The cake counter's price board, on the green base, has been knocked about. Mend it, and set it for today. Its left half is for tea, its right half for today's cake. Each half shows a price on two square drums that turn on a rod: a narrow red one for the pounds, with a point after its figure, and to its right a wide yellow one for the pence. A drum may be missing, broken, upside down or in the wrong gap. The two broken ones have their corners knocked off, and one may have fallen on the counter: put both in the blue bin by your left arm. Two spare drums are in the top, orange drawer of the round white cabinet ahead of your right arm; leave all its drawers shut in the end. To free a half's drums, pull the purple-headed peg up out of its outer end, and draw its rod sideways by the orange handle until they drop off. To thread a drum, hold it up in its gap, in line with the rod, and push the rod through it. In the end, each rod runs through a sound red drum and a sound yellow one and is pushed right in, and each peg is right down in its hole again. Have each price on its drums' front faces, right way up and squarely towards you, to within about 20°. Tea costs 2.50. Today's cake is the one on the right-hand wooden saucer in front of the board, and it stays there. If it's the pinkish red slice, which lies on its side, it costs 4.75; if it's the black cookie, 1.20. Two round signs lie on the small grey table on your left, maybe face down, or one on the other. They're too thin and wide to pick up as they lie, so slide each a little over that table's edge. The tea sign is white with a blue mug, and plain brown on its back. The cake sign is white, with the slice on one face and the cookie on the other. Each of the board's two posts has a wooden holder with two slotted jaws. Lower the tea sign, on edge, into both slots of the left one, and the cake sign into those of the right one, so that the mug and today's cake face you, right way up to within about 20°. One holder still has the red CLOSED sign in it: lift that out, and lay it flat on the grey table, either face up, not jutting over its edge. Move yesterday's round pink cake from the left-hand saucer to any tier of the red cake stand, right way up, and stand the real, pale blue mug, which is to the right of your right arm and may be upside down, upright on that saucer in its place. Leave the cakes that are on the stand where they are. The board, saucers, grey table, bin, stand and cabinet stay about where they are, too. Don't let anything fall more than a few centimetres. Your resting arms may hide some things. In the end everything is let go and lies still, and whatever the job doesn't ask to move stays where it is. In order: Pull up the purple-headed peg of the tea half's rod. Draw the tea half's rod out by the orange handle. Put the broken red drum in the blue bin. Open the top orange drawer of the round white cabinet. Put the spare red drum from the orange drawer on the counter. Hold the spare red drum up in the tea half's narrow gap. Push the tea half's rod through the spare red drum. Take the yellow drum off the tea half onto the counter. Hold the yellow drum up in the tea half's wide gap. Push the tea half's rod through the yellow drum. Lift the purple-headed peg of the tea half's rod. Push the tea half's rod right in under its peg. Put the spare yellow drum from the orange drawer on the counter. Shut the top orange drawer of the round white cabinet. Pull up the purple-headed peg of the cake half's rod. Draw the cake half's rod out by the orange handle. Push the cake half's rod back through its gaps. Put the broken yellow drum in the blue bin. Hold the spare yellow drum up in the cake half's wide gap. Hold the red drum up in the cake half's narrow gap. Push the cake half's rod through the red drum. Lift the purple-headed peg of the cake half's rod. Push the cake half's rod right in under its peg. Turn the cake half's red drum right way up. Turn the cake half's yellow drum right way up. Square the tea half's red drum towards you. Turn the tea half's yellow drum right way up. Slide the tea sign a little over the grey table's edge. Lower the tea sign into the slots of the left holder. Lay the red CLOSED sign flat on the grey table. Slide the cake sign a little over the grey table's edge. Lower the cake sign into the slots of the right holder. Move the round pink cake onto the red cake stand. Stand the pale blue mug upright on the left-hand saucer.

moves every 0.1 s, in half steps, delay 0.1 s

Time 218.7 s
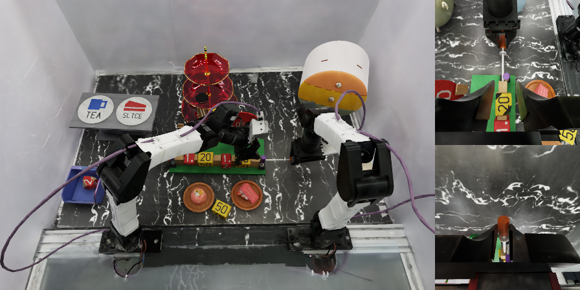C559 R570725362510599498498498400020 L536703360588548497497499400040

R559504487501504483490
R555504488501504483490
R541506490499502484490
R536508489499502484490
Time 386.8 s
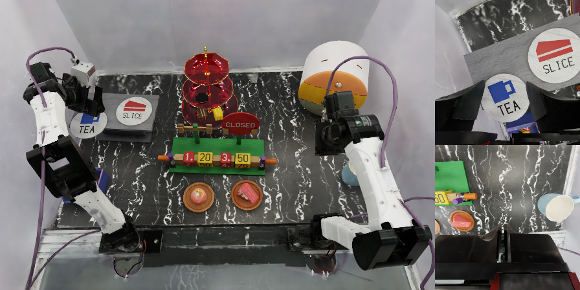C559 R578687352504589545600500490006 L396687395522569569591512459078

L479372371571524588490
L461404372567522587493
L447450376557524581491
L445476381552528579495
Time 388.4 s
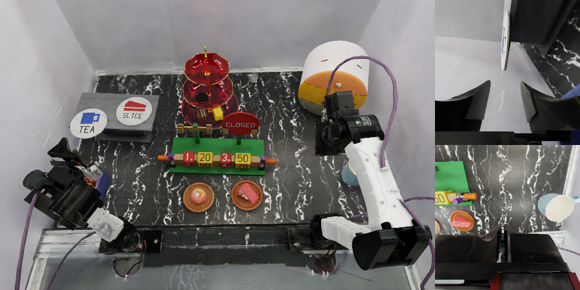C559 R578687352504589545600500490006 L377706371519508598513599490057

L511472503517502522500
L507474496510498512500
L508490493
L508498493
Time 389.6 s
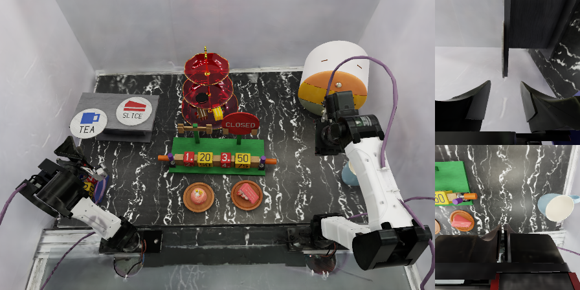C559 R578687352504589545600500490006 L379702371521502598503600497056

L496502501
L498504501
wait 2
L503502512500504500500
L509502522500508500500
L512502534500512500500
L507502540501514502500
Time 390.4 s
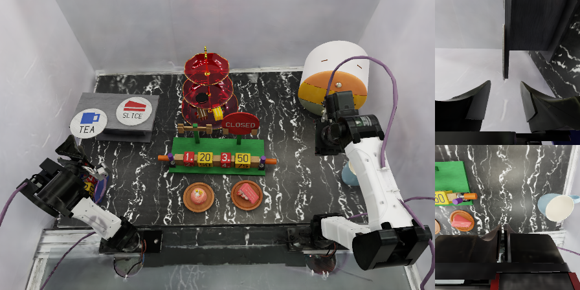C559 R578687352504589545600500490006 L381702373524502597503600497056

L501502539501512502500
L500504535500510500500
L498506530500508500500
L496508522
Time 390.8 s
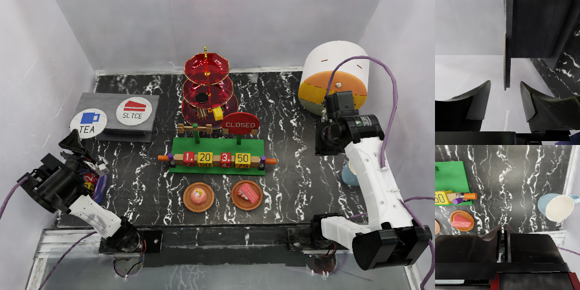C559 R578687352504589545600500490006 L383701378529501596501600498056

L495506520500504500500
L495504520500504500500
L498502523502506501500
L497502526501506502500
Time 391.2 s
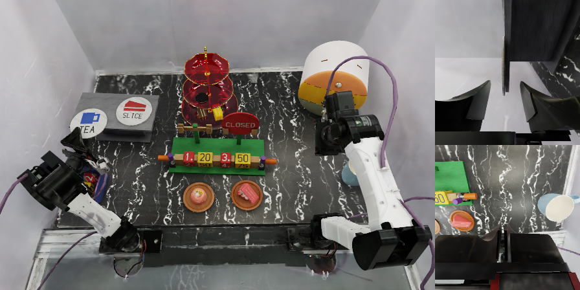C559 R578687352504589545600500490006 L383702381532501595501600498056

L495504520
L494500514
L490504509
L492506507
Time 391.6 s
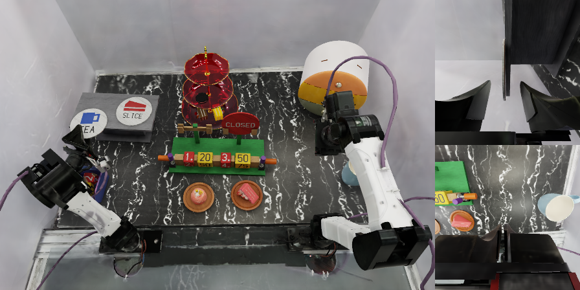C559 R578687352504589545600500490006 L384701382533501594501600498056

L490506507
L490506507
L492506507
L497508503
L498506501
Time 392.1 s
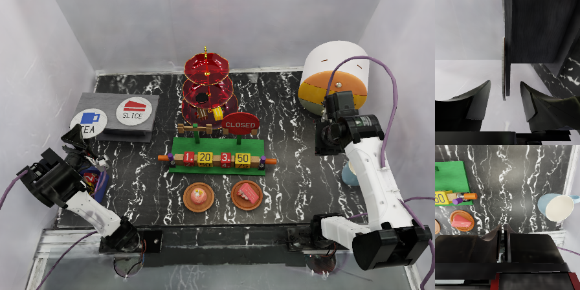C559 R578687352504589545600500490006 L383702383533501594501600498056

hold
hold
hold
hold
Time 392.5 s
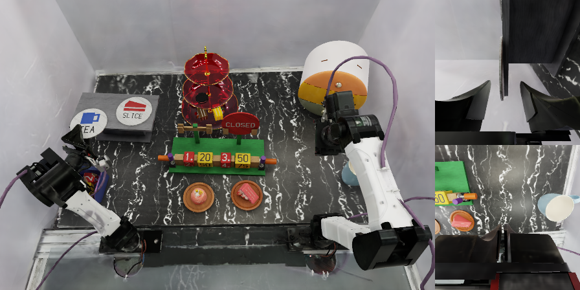C559 R578687352504589545600500490006 L383702383533502594501600498056

L500496500502500499476
L500496500502500499476
L500496500502500499463
L500492500502500501479
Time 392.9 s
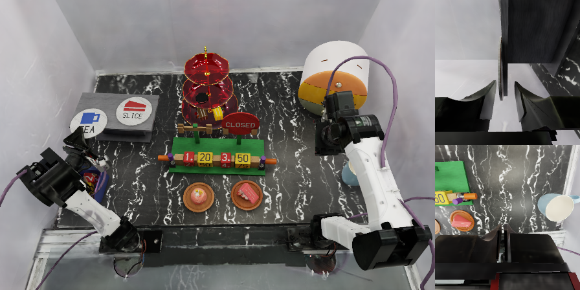C559 R578687352504589545600500490006 L383703383533502594501600498027

L500490500502500501486
L502496499
L502498499499500498487
L502498499499500498487
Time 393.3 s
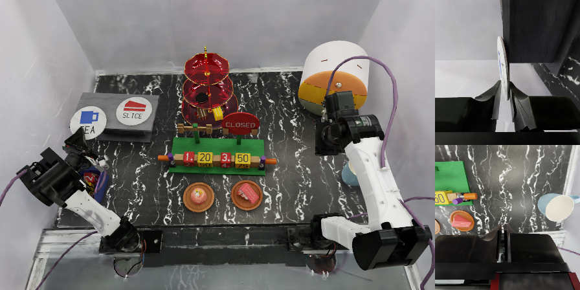C559 R578687352504589545600500490006 L383701383533501594499600500007

L502502499497500497493
L501512498494500493500
L501510498494500495500
L503510497
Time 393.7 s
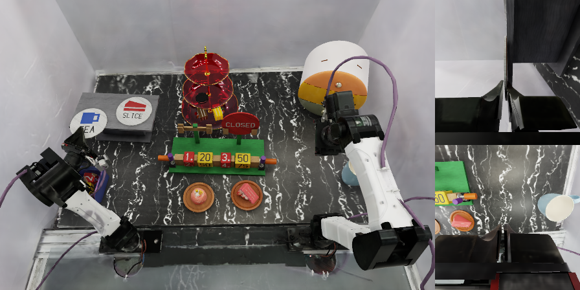C559 R578687352504589545600500490006 L382700383533500594499600500004

L504508499
L504506499
L502506499
L502506499
